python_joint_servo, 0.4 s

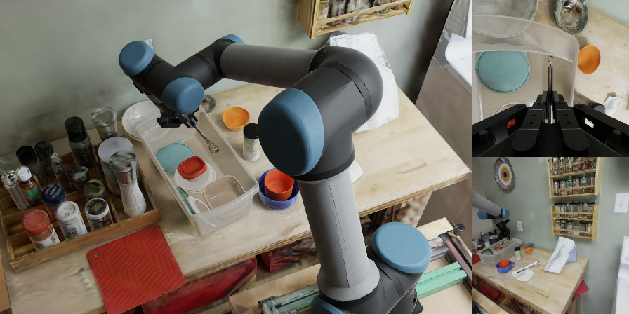R joints -157 -67 94 -113 -113 11, 537 265 153, 8 -39 -92, 21 -90 39, 6. Camera -400 508 1201, 58 -23 -78, -36 -93 0
arm.servo_j([-2.747, -1.170, 1.645, -1.971, -1.968, 0.185])
arm.gripper.move(0.006)

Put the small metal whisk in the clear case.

arm.servo_j([-2.762, -1.144, 1.693, -2.049, -1.969, 0.171])
arm.gripper.move(0.000)
